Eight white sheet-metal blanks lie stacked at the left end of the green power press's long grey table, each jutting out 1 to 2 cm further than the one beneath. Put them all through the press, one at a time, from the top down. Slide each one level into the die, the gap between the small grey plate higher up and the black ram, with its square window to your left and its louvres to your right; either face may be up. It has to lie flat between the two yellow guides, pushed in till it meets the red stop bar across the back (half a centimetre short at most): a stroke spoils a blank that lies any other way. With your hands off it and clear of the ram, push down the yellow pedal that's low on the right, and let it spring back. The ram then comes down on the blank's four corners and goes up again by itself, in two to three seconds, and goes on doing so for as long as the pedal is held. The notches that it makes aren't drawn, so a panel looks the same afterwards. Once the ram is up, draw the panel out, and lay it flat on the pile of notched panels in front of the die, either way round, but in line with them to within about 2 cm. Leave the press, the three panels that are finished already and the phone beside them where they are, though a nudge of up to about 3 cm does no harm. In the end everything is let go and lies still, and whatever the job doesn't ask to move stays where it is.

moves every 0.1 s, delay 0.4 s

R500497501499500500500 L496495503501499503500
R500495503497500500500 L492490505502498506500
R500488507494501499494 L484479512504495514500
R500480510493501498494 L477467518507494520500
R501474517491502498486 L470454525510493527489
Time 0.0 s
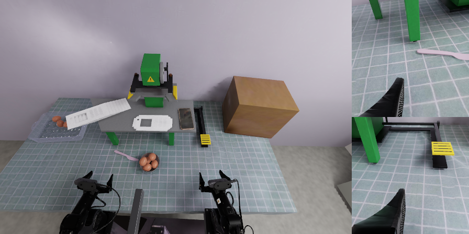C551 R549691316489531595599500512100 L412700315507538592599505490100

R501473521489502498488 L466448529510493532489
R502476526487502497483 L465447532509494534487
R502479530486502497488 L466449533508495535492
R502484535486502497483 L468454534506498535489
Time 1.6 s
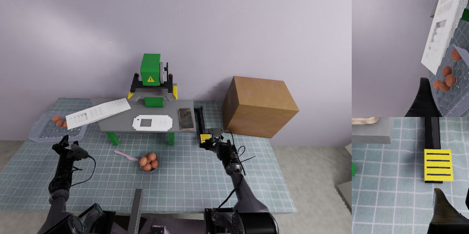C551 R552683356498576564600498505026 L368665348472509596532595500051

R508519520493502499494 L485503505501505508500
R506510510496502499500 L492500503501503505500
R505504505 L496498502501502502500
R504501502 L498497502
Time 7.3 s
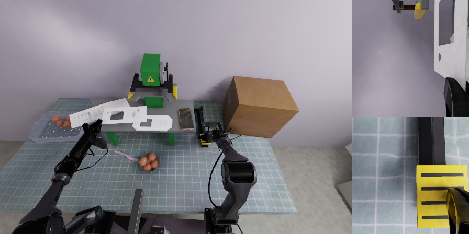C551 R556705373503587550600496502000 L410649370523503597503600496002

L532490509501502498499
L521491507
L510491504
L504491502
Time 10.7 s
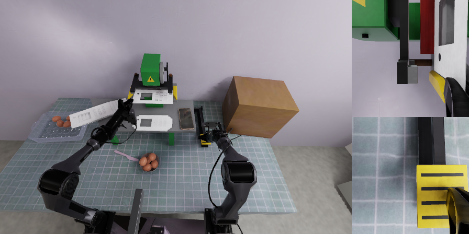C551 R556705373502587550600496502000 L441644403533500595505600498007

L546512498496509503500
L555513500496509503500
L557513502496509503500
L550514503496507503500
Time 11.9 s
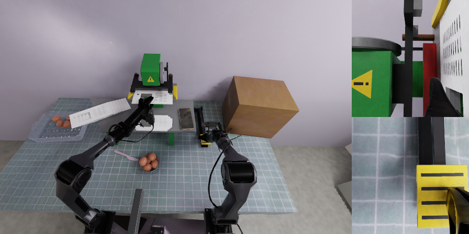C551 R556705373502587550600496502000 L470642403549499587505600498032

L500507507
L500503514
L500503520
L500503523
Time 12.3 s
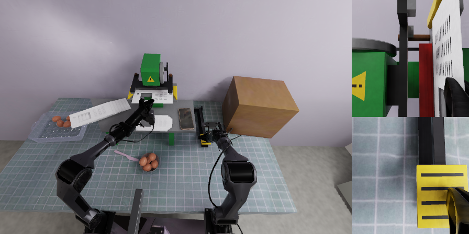C551 R556705373502587550600496502000 L470645404548502587504600496002

L500503522
L500503515
L500503509
L500503506
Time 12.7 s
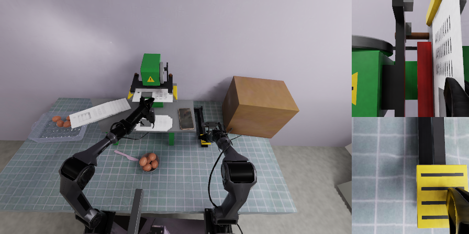C551 R556705373502587550600496502000 L470645409548502587504600495002

L500503506
L500503506500499501532
L500503506500499501532
L499504495500499501521
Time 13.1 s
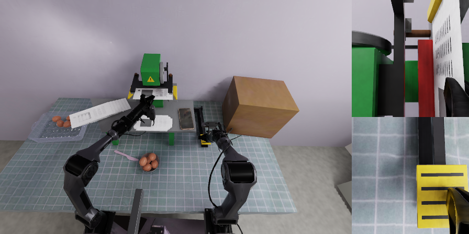C551 R556705373502587550600496502000 L470645412549503587504600495002

L498505485
L498504465
L498500449
L498496451
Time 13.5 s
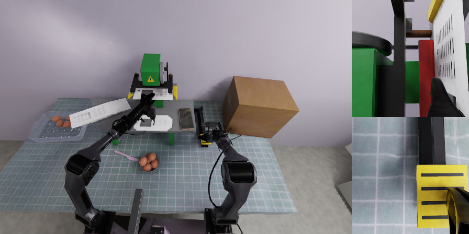C551 R556705373502587550600496502000 L471645413549502587503600496031

L498495461
L498496478
L498498489
L498500495
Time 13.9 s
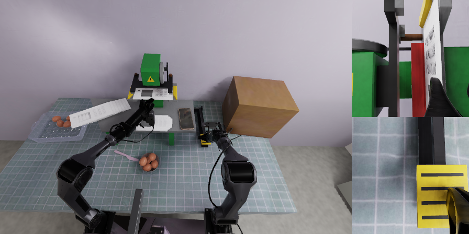C551 R556705373502587550600496502000 L470647402548504587502600494032

L499500496
L499500496
L499500496
L499499497
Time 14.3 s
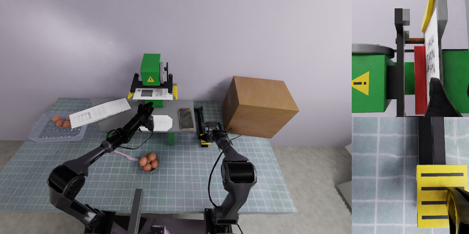C551 R556705373502587550600496502000 L470646396548503588503600495032

L500499498
hold
hold
hold
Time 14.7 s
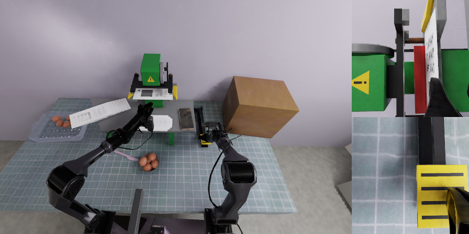C551 R556705373502587550600496502000 L470646395548503588503600495032

hold
R500510500
R499521501501500500500
R499528501
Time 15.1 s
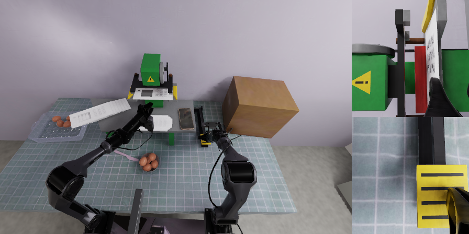C551 R556705373502587550600496502000 L470645395548503588503600495032

R499530500
R499531497
R499533493496499500500
R499529491494499500500
R499524490494499500500
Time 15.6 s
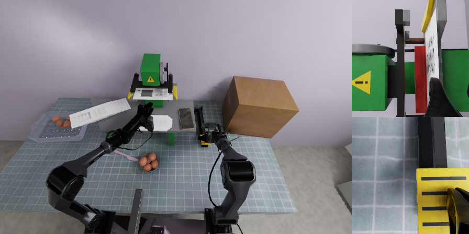C551 R556707374503585552600496501000 L470645395548503588503600495032

R499507489494499500500
R499491489494499500500
R499483489494500500500
R499479490494500500500
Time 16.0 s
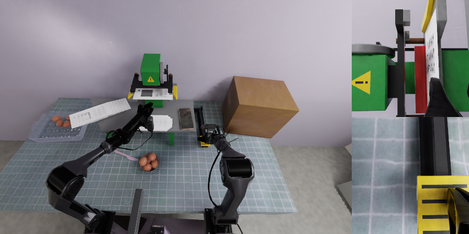C551 R556711376502583556600496502000 L470645395548503588503600495032

R500489490494500500500
R500495493496500500500
R501494500
R501494501
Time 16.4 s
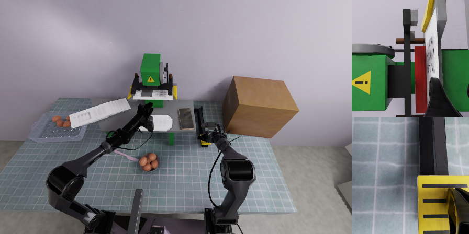C551 R556707376502584555600496502000 L470645395548503588503600495032

R501494501
R501494501
R501495502
R501496502
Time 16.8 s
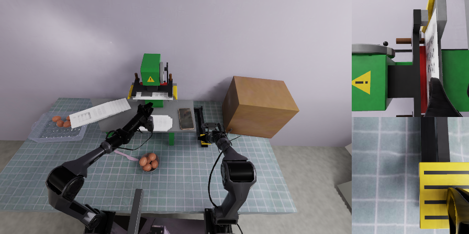C551 R556706373502587550600497503000 L470645395548503588503600495032

R501498501
hold
hold
hold
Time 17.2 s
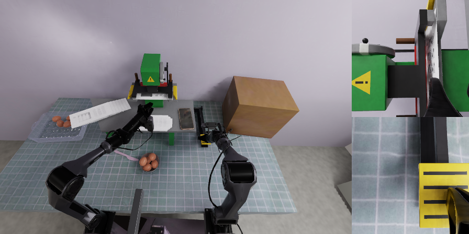C551 R556705373502587550600497502000 L470645395548503588503600495032

hold
hold
hold
hold
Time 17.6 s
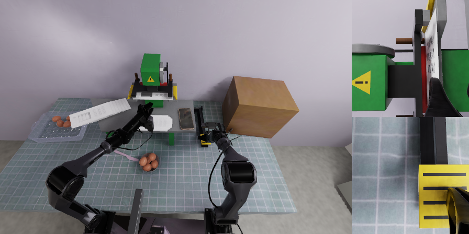C551 R556705373502586550600496502000 L470645395548503588503600495032

hold
hold
hold
hold
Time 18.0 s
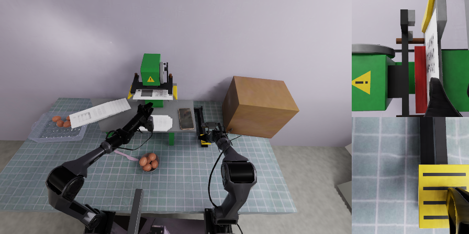C551 R556705373502586550600496502000 L470645395548503588503600495032

hold
L499500506
L499500511
L498499523
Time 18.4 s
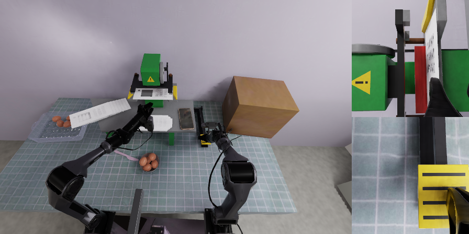C551 R556705373502586550600496502000 L470645395548503588503600495032

L496501535
L497504537
L499506534
L501507524
L501506516
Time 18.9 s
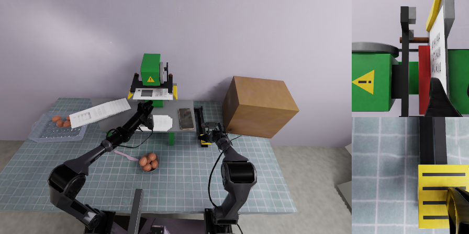C551 R556705373502586550600496502000 L470644397548501587504600496032

L500506510
L499506507
L498506506498499501468
L498507506498499501468
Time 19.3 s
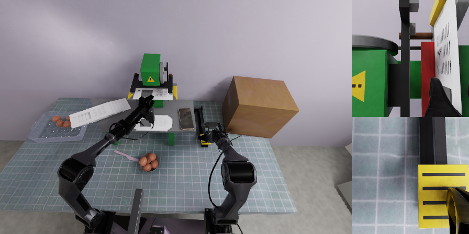C551 R556705373502586550600496502000 L470643407549501587504600497032

L498506505499499501483
L498505505
L499504501
L500503496
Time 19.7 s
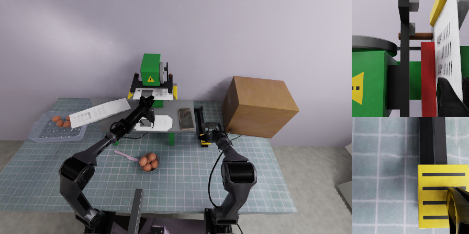C551 R556705373502586550600496502000 L470644408549501587504600496010

L501502480499500501499
L501501465499501500499
L502501446
L503500435
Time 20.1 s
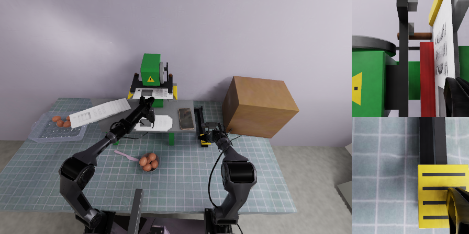C551 R556705373502586550600496502000 L470644408548502587504600496002

L502501431
L500503431
L500516444
L498528457
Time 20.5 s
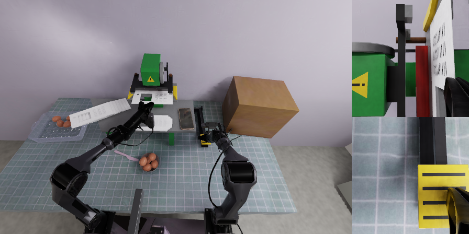C551 R556705373502586550600496502000 L470645396549503587503600494002

L497541473
L497544482503500499499
L497537492504500497499
L500534498504501498499
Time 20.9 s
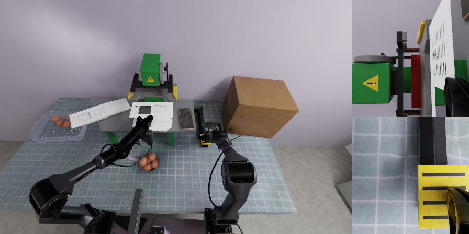C551 R556705373502586550600496502000 L471649375550504586503600493002

L500522503504501498499
L499512505504500498499
L499503504503500498499
L499501502
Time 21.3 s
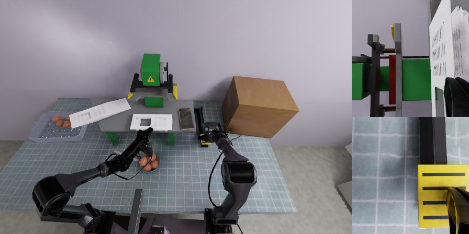C551 R556705373502586550600496502000 L471665369550506587502600492002

L499500501502500500532
L499500500502500500532
L498500495501500500521
L497500490
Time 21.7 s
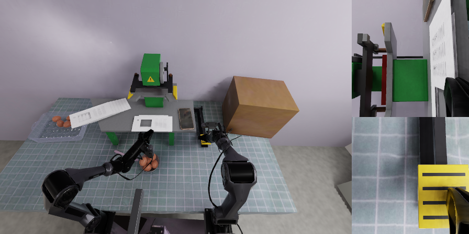C551 R556705373502586550600496502000 L471670371550503587503600494002

L495500480
L494497472
L494496473
L494496479
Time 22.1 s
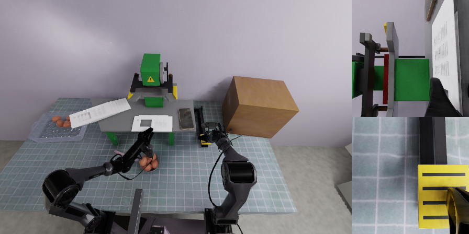C551 R556705373502586550600496502000 L470670371550502587504600495032

L495497487
L497498493
L498499496
L498499497
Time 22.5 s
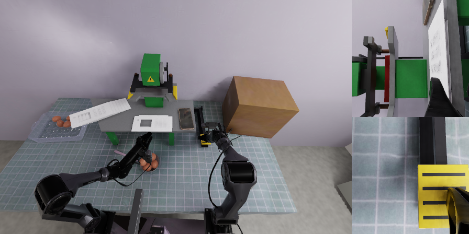C551 R556705373502586550600496502000 L469670363551503586503600495032

L498499497
L498499497
L498499497
L499499498
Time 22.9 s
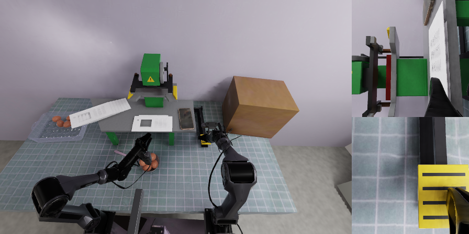C551 R556705373502586550600496502000 L469669361550503586503600495032

hold
hold
hold
L491500500500499500500
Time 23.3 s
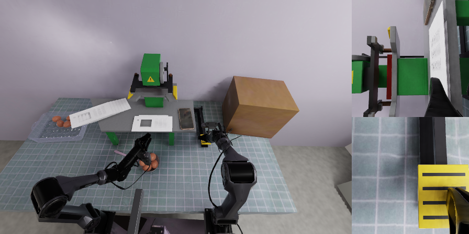C551 R556705373502586550600496502000 L468669361550502586503600496032

L483500499500497500500
L462500499500493500500
L446500499500490500500
L428501498500487500500
L417501497499485500500
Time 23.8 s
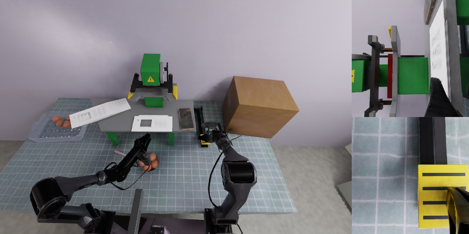C551 R556705373502586550600496502000 L467669360549502587503600496032

L413503496498485500500
L413504495498485501500
L414505497497486501500
L414506499497487501500
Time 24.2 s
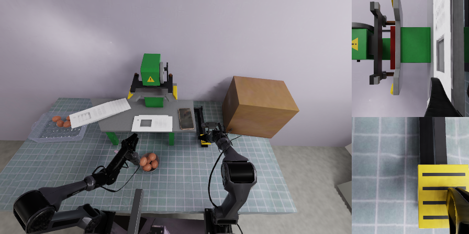C551 R556705373502586550600496502000 L447667359537500593504600498032

L415506503496487500500
L415503505498488500500
L415501510498488499500
L414501512499488499500
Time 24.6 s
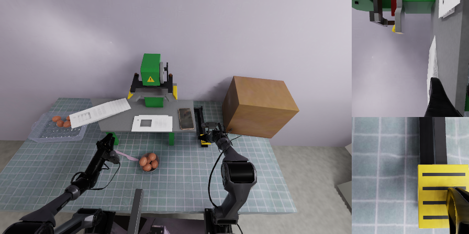C551 R556705373502586550600496502000 L415667357517500598504600499032

L421502515499490499500
L427503518499491499500
L443503523499494499500
L456503527499496499500
